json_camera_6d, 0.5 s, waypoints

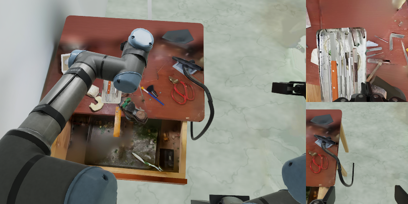R 388 -42 649, 1 -13 99, 100 4 -1, 88. L -129 -82 969, -31 35 89, 95 16 26, 4. Camera 1012, 0 -37 -93
{"right": {"position": [0.388, -0.042, 0.649], "rotation": [0.040, -0.991, -0.129, 0.999, 0.041, -0.008], "gripper": 0.088}, "left": {"position": [-0.129, -0.082, 0.969], "rotation": [0.051, -0.923, 0.382, 0.951, 0.162, 0.265], "gripper": 0.004}}

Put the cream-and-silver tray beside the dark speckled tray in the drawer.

{"right": {"position": [0.388, -0.042, 0.649], "rotation": [0.040, -0.991, -0.129, 0.999, 0.041, -0.008], "gripper": 0.088}, "left": {"position": [-0.253, 0.059, 0.928], "rotation": [0.075, -0.925, 0.374, 0.945, 0.186, 0.269], "gripper": 0.000}}
